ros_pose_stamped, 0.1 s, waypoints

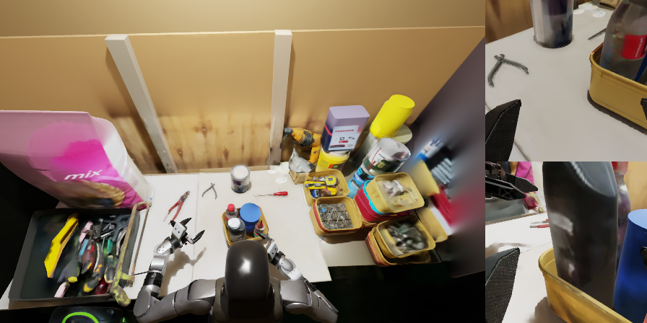R 210 -22 144, 58 81 7, 82 -58 0, 82. L 276 220 151, 74 -62 -27, -64 -77 2, 82. Camera -86 24 1065, 62 0 -78, 1 -100 1
right_pose: {position: {x: 0.2096, y: -0.0216, z: 0.1437}, orientation: {x: -0.607, y: -0.313, z: -0.648, w: 0.337}}
right_gripper: {position: 0.0818}
left_pose: {position: {x: 0.2758, y: 0.2197, z: 0.1512}, orientation: {x: 0.751, y: -0.264, z: 0.567, w: 0.212}}
left_gripper: {position: 0.0817}

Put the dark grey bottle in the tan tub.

right_pose: {position: {x: 0.2006, y: -0.0431, z: 0.1493}, orientation: {x: -0.597, y: -0.308, z: -0.658, w: 0.339}}
right_gripper: {position: 0.0822}
left_pose: {position: {x: 0.2756, y: 0.2192, z: 0.1506}, orientation: {x: 0.749, y: -0.267, z: 0.569, w: 0.212}}
left_gripper: {position: 0.0822}
